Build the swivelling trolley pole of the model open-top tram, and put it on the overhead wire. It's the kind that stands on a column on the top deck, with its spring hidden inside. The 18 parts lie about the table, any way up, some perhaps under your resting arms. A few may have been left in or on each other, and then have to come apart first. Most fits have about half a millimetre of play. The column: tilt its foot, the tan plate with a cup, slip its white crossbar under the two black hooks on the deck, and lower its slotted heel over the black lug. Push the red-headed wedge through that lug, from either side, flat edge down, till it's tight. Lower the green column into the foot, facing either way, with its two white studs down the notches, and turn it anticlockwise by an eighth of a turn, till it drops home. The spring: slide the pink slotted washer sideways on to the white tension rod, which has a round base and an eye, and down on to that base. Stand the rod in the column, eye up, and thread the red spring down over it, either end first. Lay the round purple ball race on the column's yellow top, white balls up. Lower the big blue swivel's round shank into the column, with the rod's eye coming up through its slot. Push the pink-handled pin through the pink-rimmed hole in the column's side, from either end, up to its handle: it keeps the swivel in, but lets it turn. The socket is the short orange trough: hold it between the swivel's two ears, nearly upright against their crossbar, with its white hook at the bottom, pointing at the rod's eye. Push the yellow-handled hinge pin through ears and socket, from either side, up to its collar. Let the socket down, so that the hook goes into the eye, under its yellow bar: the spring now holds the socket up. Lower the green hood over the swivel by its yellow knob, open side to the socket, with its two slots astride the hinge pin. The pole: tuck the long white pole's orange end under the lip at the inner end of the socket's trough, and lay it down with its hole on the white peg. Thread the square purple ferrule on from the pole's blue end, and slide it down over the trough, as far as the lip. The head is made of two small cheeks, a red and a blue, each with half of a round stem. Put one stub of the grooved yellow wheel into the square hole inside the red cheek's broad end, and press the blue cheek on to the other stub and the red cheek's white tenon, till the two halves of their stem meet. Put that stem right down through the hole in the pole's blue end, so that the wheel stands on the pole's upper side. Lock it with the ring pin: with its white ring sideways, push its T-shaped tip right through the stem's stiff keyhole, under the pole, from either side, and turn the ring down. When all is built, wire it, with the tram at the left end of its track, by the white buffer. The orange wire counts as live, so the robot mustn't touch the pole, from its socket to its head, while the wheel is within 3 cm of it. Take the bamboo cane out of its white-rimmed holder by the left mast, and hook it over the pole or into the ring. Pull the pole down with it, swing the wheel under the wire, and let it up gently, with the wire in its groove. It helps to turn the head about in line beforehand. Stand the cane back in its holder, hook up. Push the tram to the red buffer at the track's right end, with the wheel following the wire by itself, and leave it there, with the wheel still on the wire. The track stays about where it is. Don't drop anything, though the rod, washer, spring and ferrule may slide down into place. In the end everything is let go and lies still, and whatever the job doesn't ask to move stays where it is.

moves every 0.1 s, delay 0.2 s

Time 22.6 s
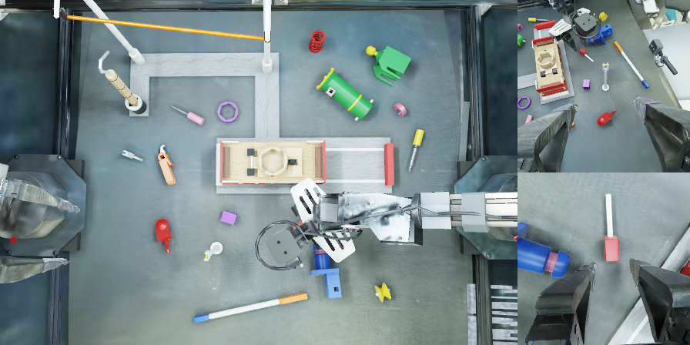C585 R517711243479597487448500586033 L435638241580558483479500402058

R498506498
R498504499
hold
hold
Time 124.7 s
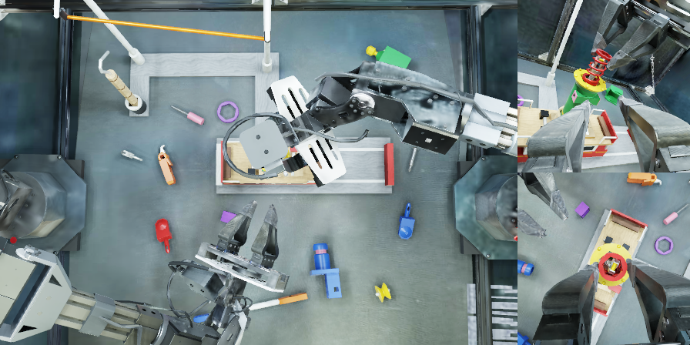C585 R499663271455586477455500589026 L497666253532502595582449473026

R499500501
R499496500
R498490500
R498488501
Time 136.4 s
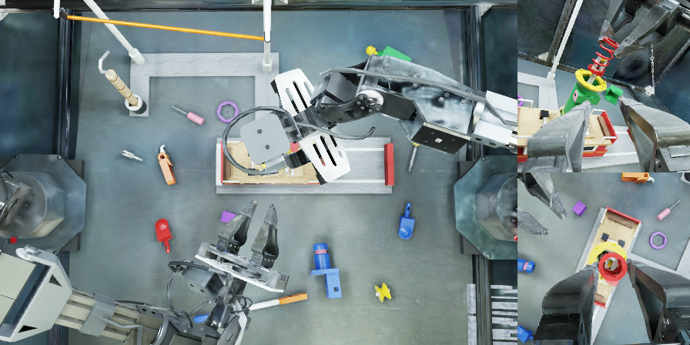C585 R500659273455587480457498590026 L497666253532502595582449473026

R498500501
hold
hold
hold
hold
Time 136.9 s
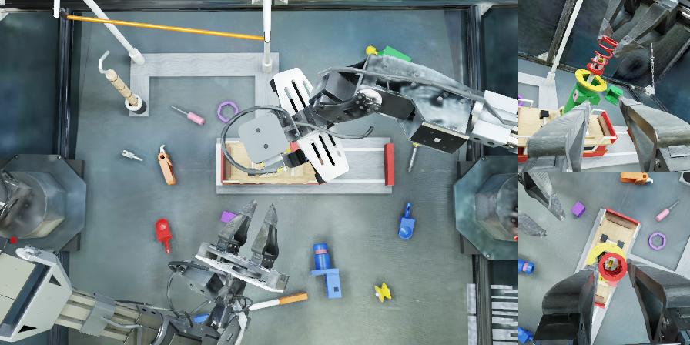C585 R500659273455587481458498591026 L497666253532502595582449473026

R501503498500500499490
R500504497499500497490
R500506497499499497490
R500506497
R500506498
R500507497
R501506496
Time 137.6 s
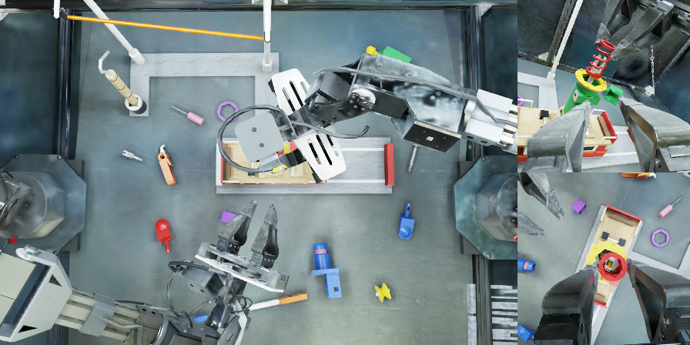C585 R500660273457588480458500591026 L497666253532502595582449473026

R501506496
R501505496
R502505496
R502505496
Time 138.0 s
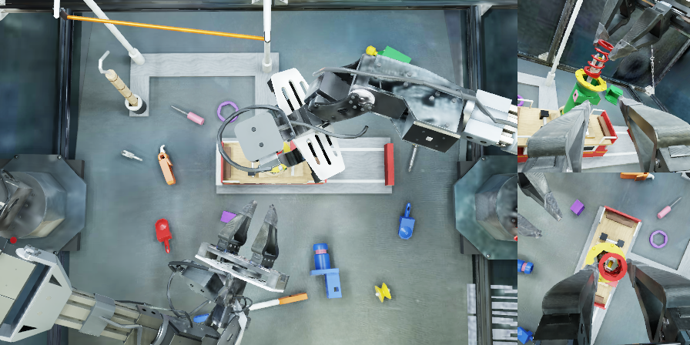C585 R499661274457588481458500591026 L497666253532502595582449473026

R502505496
R501503496
R501502497
hold
hold
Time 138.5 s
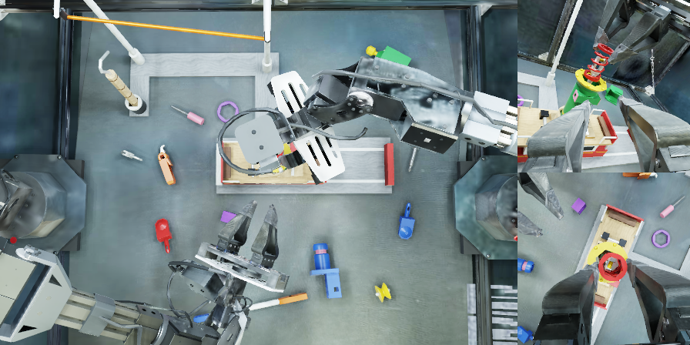C585 R500662273457588480458500591026 L497666253532502595582449473026

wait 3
R500496499501501500490
R501493500
R500492499502501500490
R501489500502502500490
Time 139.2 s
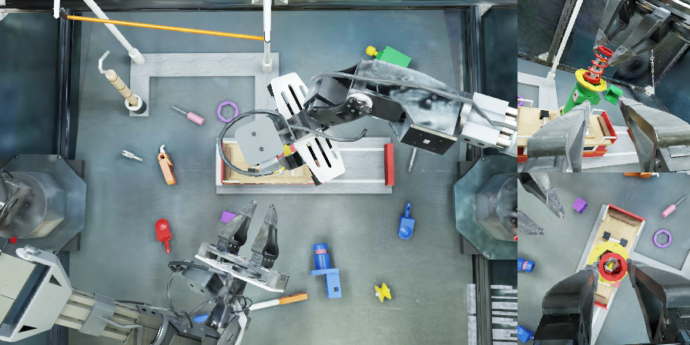C585 R500662272458589480457500590026 L497666253532502595582449473026

R500486500503502500490
R499485500503502501490
R499489500
R499493501
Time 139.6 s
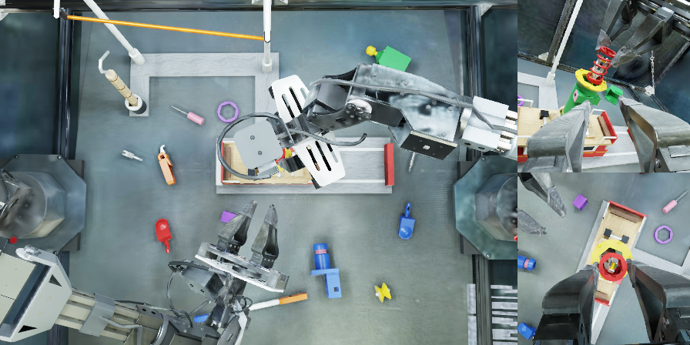C585 R500662272460590482459500591026 L497666253532502595582449473026

R499497502
R499499502
hold
R501498501
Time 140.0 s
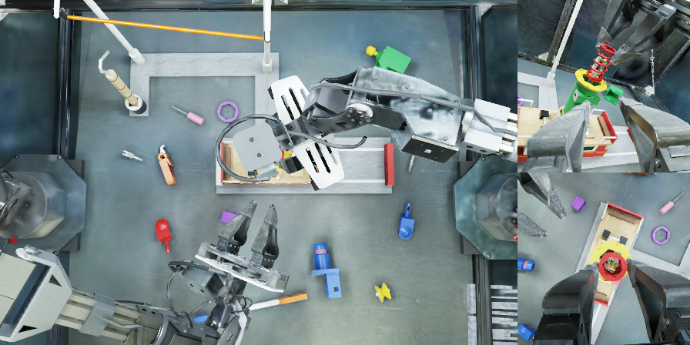C585 R500661272459590483459498591026 L497666253532502595582449473026

R501498501
R501497501
R501497501
R501496501
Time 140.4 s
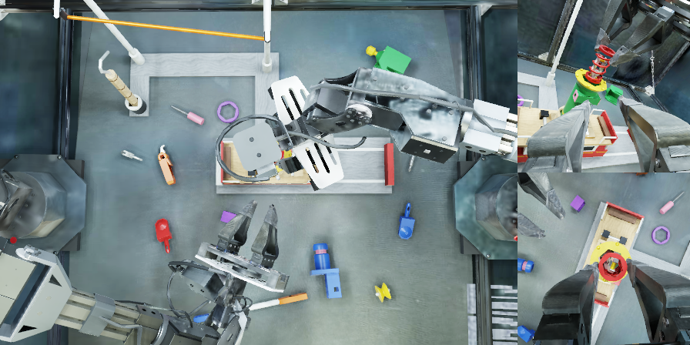C585 R500662272459590483460498591026 L497666253532502595582449473026

R500496501
R500498501
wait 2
R500499500498499501490
R500499500497498502490
R500503501497499502490
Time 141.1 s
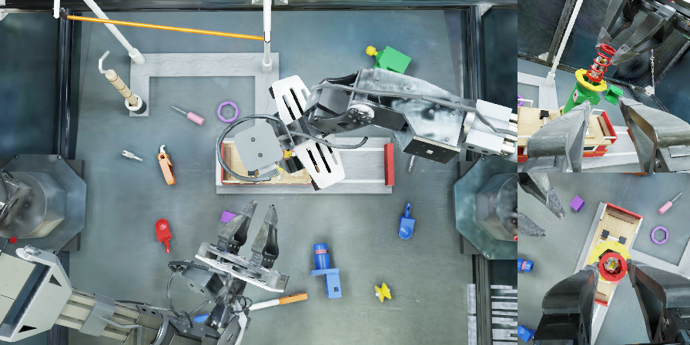C585 R500661272458589484459498591026 L497666253532502595582449473026

R501506503
R501507503
R501507501
R501508502
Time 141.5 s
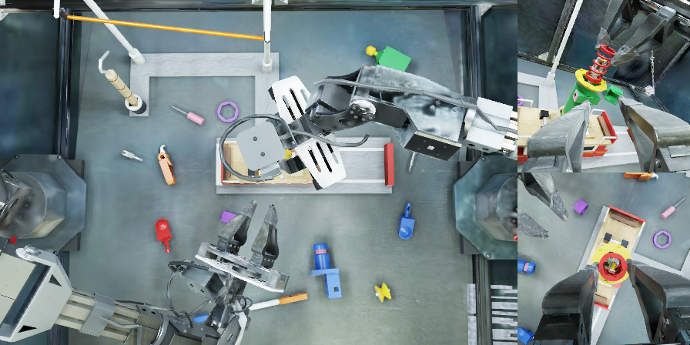C585 R500661271457588481458499591026 L497666253532502595582449473026

R501508502
R501509502
R501510502
R501512502
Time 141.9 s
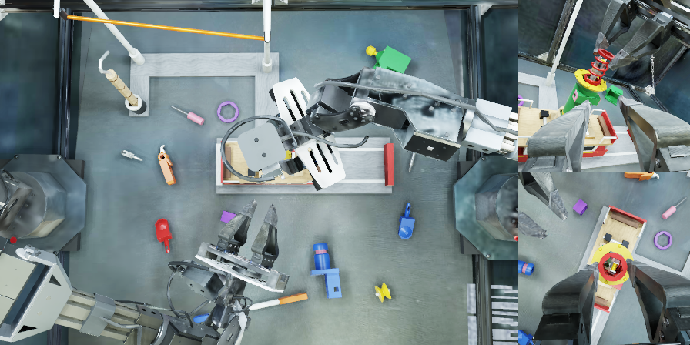C585 R500663271456588481458499591026 L497666253532502595582449473026

R501513503
R500500500500500500490
R500500500
R500502500
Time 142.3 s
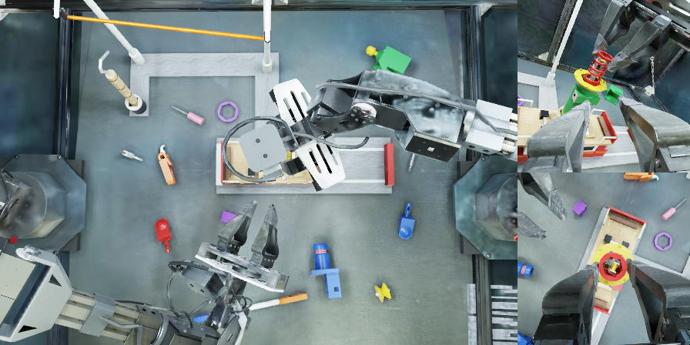C585 R500664271455587481458498591026 L497666253532502595582449473026

R500504501
R499504501
R499501501
R499499501
R499497501
R499494500
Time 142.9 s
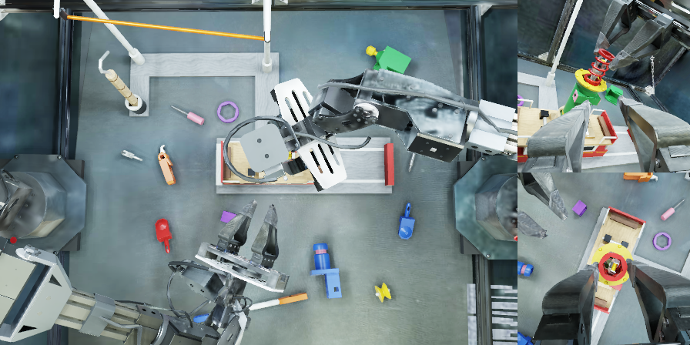C585 R500663271455587481458498591026 L497666253532502595582449473026

R498492501
R498492501
R497491501
R497491501
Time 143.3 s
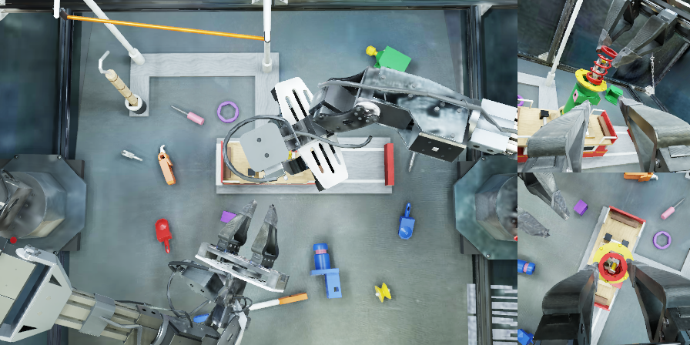C585 R500661271456588481458498591026 L497666253532502595582449473026

R497493501
R498496501
R498498501
R498498501
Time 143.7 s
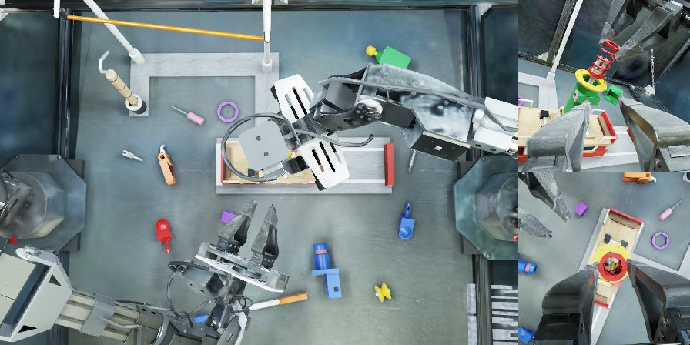C585 R500659271456588481458498591026 L497666253532502595582449473026

R498498501
R498498501
R498500501
hold
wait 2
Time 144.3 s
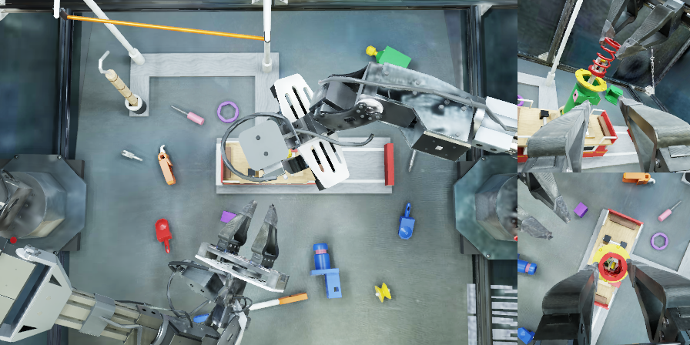C585 R500658271455587481458498591026 L497666253532502595582449473026

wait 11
R501500502
R501501505500500499490
R501503505499500497490
R502504507499500497490
R501505505
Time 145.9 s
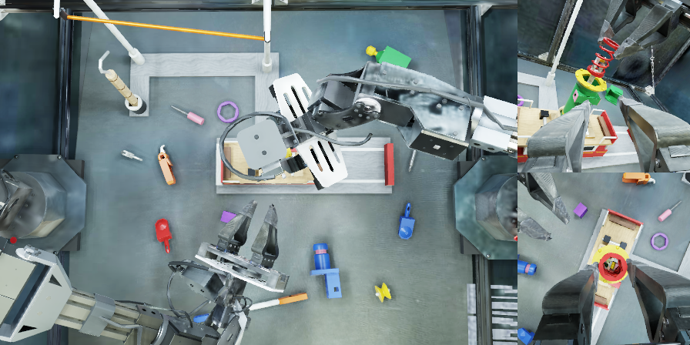C585 R500659272456588481458499591026 L497666253532502595582449473026

R501506503
R501507501
R501508501
R502507500
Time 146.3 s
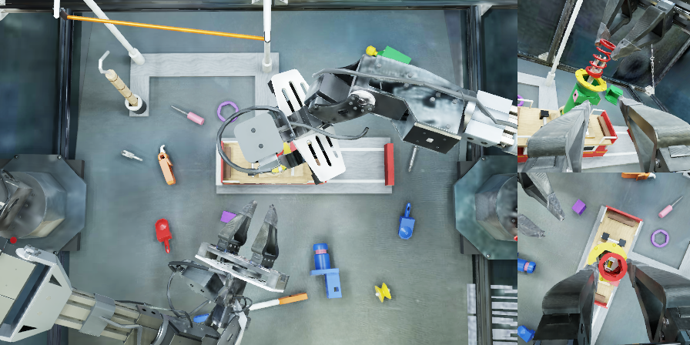C585 R499660273457588480459500591026 L497666253532502595582449473026

R503507499
R503506499
R503506499
R503506499
